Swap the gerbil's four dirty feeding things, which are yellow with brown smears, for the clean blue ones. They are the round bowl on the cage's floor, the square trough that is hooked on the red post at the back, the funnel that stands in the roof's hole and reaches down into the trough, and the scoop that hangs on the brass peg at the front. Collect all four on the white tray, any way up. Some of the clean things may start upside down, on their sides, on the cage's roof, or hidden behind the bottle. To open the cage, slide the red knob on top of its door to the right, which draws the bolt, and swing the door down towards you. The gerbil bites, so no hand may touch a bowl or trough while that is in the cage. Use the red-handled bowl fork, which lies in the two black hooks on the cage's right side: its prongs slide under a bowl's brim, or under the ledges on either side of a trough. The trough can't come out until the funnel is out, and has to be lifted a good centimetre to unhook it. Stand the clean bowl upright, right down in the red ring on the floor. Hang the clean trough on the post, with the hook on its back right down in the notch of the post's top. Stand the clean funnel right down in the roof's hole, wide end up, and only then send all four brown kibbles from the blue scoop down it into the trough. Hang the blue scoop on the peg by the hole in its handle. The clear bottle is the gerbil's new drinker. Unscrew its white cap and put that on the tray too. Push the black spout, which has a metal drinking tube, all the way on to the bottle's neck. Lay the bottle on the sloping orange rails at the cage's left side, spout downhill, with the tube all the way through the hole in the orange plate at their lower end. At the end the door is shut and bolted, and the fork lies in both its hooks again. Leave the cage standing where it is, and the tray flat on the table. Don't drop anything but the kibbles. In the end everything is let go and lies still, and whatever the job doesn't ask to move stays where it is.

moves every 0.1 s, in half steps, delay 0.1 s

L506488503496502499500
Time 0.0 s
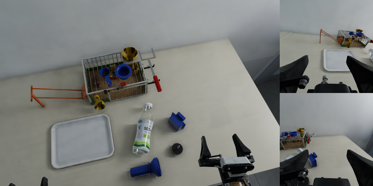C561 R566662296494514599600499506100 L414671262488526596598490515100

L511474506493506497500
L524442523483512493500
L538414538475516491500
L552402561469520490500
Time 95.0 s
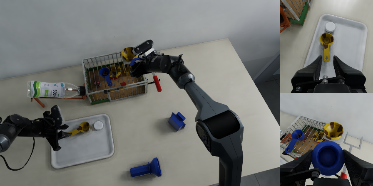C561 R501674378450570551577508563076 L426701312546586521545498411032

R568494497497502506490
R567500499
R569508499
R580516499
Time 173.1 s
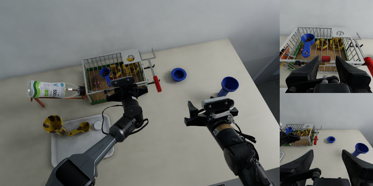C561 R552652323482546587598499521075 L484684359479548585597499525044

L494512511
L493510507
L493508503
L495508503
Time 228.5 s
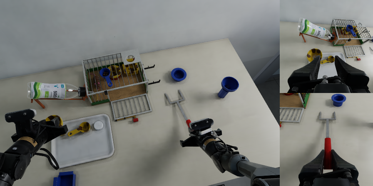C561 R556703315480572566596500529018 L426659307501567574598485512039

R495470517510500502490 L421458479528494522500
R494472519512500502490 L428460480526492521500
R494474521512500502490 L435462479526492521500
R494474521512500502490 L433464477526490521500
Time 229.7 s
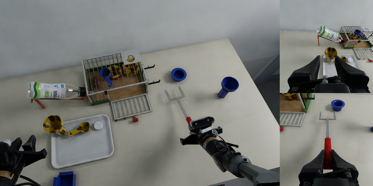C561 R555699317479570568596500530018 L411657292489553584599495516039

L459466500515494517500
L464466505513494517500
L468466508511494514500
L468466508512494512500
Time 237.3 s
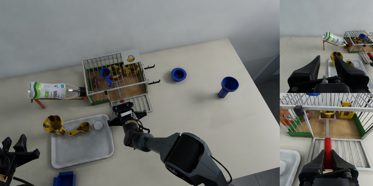C561 R483706341477560577595499530018 L405653292482546587598501519039

R492498521
R493498515
R496496509
R497494506
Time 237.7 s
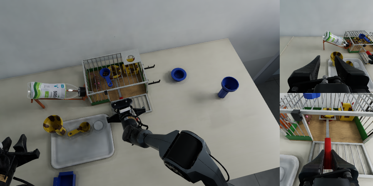C561 R482706344477560577595499530018 L405653292482546587598501519039

R500488502
R500480502502502500490
R498472502504502503490
R498462502507502505490
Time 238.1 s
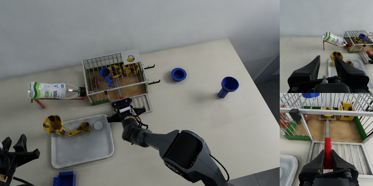C561 R483707344478561576596498529018 L405653292482546587598501519039

R496462501507500505490
R496468501507500505490
R496478499506500503490
R496482497
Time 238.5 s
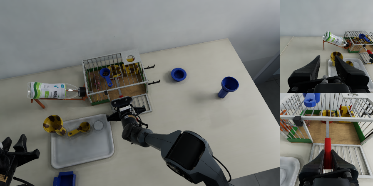C561 R482704345477560577596499529018 L405653292482546587598501519039

R496480499
R496480499
R496482499
R498484500
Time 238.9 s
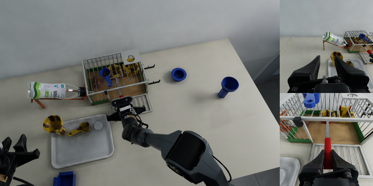C561 R483703345477559578596499528018 L405653292482546587598501519039

R498490500
R498494500
hold
hold
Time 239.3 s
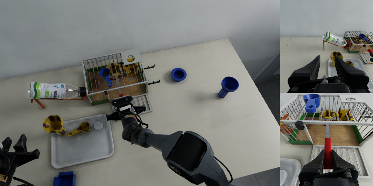C561 R482701345477558578596500528018 L405653292482546587598501519039

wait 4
R506496491502498502490
R510494481
R524492460501498504490
R535490444503496505490
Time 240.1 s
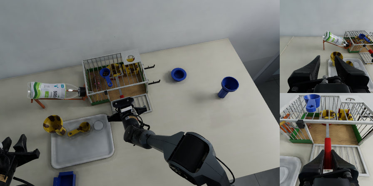C561 R484701343476557578596500529018 L405653292482546587598501519039

R532492451501496504490
R534494450502494502490
R538494442502492500490
R537494446502494500490
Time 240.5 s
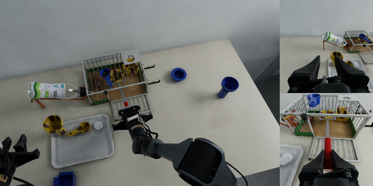C561 R490699333472557578594501533018 L405653292482546587598501519039

R540494442502494500490
R540494438500490500490
R537494444500492500490
R538496440500490500490
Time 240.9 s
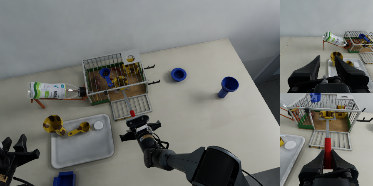C561 R497698323469557576593500538018 L405653292482546587598501519039

R539496436502488500490
R536496442500488500490
R534496439500486500490
R535496435500482498490
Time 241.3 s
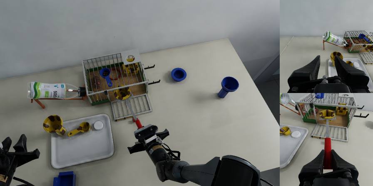C561 R503697312463557573589500545018 L405653292482546587598501519039

R531498445500484498490
R526498440500480498490
R525496432500476498490
R518498448500482498490
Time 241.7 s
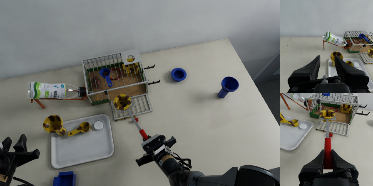C561 R508696301455558568584500555018 L405653292482546587598501519039

R512498449500478498490
R505496444500472498490
R495496440498466498490
R487498440499462496490
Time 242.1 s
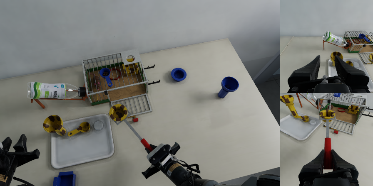C561 R510694292446557562575499567018 L405653292482546587598501519039

R473498450498464498490
R463498458498464498490
R453498469498468500490
R443498477500470500490
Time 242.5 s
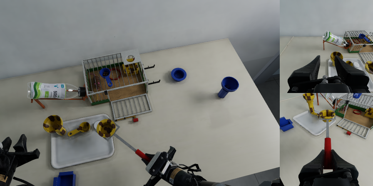C561 R505693284434557548558499582018 L405653292482546587598501519039

R433496487500474502490
R428504494500478500490
R423512498498480500490
R420516501498482500490
